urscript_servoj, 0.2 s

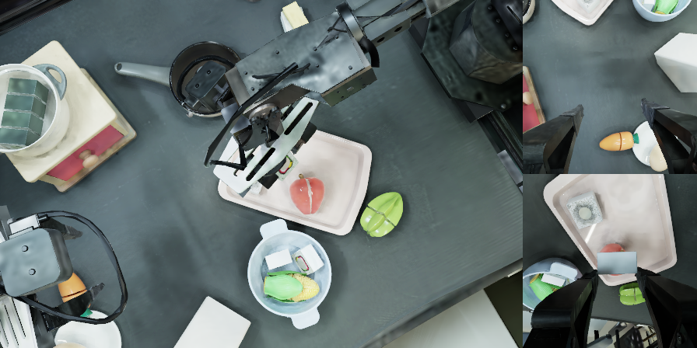R joints -3 14 6 8 75 65, -18 -77 118, -13 -9 -99, 36 -93 4, 36. L joints -6 -35 49 2 43 -3, -21 193 179, -4 -53 -84, -100 8 0, 59. Camera -113 7 723, 15 -8 -98, -48 -88 0
servoj([-0.0542, 0.2413, 0.0989, 0.1376, 1.3094, 1.1340]) # right
rq_move(100) # right
servoj([-0.1109, -0.6148, 0.8504, 0.0409, 0.7557, -0.0517]) # left
rq_move(0) # left

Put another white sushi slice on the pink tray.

servoj([-0.1227, 0.2329, 0.2116, 0.2220, 1.2873, 0.9619]) # right
rq_move(255) # right
